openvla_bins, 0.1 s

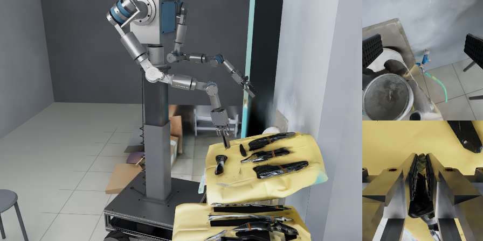R 259 140 1893, 28 91 31, 74 0 -67, 10. L 514 -176 2326, 69 72 2, -34 35 -87, 92. Base. Camera 834, 0 -94 -34

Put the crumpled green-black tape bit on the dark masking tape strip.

125 134 142 128 128 129 0 128 128 128 128 128 128 252 128 128 128
